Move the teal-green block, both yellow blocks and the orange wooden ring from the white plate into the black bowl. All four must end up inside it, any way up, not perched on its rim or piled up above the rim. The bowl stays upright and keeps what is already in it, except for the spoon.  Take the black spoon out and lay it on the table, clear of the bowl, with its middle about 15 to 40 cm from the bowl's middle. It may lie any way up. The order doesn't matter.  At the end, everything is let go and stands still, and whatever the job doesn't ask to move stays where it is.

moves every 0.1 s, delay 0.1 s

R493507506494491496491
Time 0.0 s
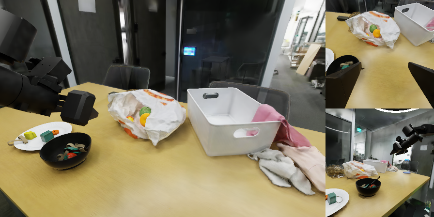C527 R453547339529563572593499463086

R486512511488482492492
R482517514483477490492
R482517515483476490493
R482518515483476490488
R482518515483475490495
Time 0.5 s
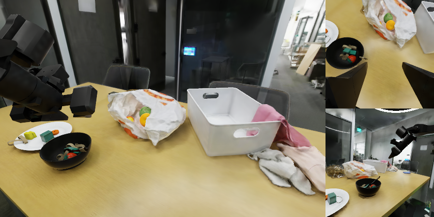C527 R445556346515578561598480502065

R482517515483476490486
R483518515483476489500
R482518514483475489487
R483518514483475489500
R485521513482476490487
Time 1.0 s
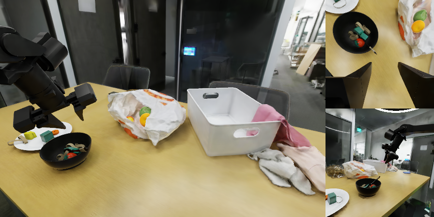C527 R436565353507591540582472550037

R488521512483476490500
R491522511483476490494
R493523511483476489500
R496523508484478490500
R497521507486480492500
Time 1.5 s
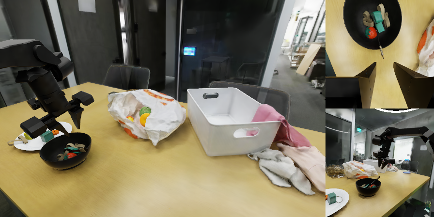C527 R431576358511598517552480583031

R499511504493488495500
R500503502498496498500
hold
hold
hold
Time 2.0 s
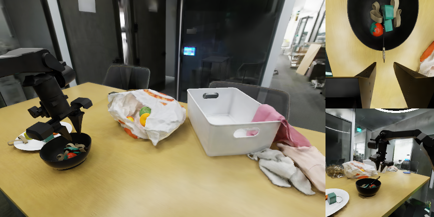C527 R431580359515599509539486591031

hold
R503509502498500501500
R505519503496500503500
R508526504494501503495
R507527504494501503495
R505523502496500502494
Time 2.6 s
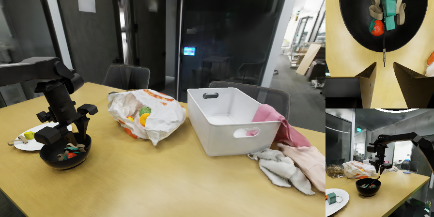C527 R433588360512599503540492591026

R504518501
R502515501
R503515501
R501509500500501500476
R500502500500500500476
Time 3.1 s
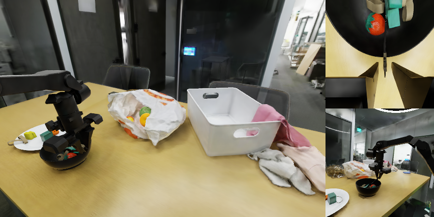C527 R435597360511599501540495591010

R500499499500500500490
hold
hold
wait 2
R502490498
R504479497
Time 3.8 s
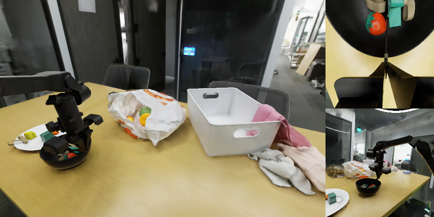C527 R435596360511599501540495591003

R507467495506499504497
R510460492511497507497
R529472490518502508497
R545485489521507507497
R557507490521513505497
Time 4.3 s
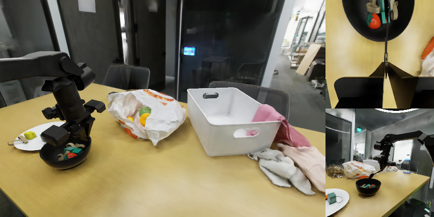C527 R443582357502598519542482589003

R559518492520515503497
R554530493518515503497
R550535493516514503497
R530544496509508502497
R513549499503503500497
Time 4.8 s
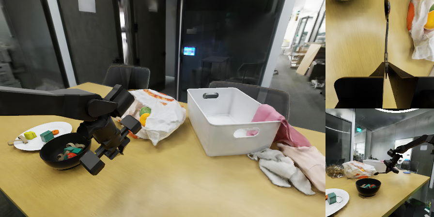C527 R471596352505587549564460565003

R501539500
R501526499
R500518500
R500517500
R500509500500500501516
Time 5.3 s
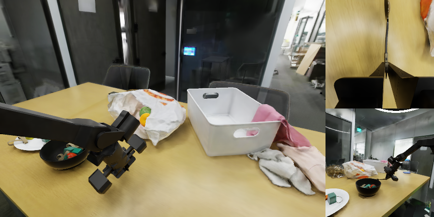C527 R471610352505587548564460566003

R500503499500500500516
R500499500500500500514
hold
hold
hold
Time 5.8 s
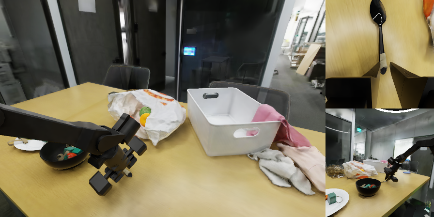C527 R471611352505587548564460565017

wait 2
R498489501500500500507
R495478502500500500507
R487465507502504503507
R479460512503509506500
R468458517504514508506
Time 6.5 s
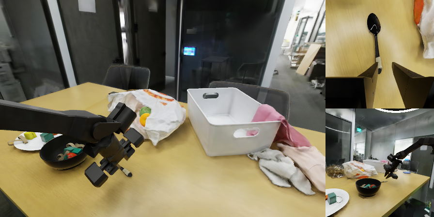C527 R468601354505587549567461563026

R459458520504515509500
R451470521504516510506
R445479521504516510500
R442492521504516510506
R441497521504515509500
